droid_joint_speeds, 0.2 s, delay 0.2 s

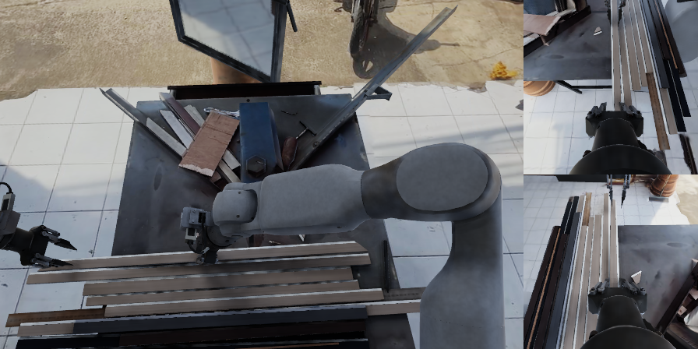R joints -129 -88 85 97 98 -31 -15, 362 184 25, -2 41 -91, 100 6 0, 28. L joints 155 0 -112 -80 -22 -11 79, 356 508 21, 1 -37 -93, -100 -6 1, 39. Camera 119 18 875, 49 1 -87, 2 -100 0

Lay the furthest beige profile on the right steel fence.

[-0.03, -0.02, -0.03, -0.14, -0.08, 0.01, -0.13, 1.00, 0.04, -0.01, 0.05, -0.20, -0.22, 0.10, -0.13, 0.58]
